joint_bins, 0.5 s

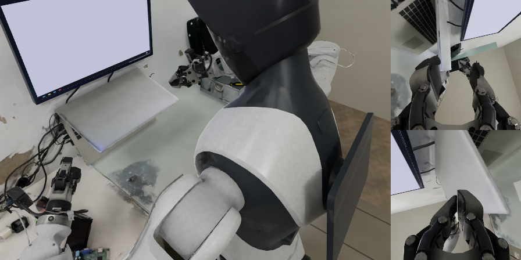R joints 11 -5 -5 -124 86 20 -1, 478 -206 258, 75 56 -37, -27 -26 -93, 0. L joints 65 -8 -39 -105 -66 -47 -18, 436 265 227, 67 -71 19, -26 2 97, 40. Camera -137 415 786, 46 -58 -67, -78 -62 0

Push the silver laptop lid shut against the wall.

136 77 134 126 190 166 51 0 128 128 128 128 128 128 128 84
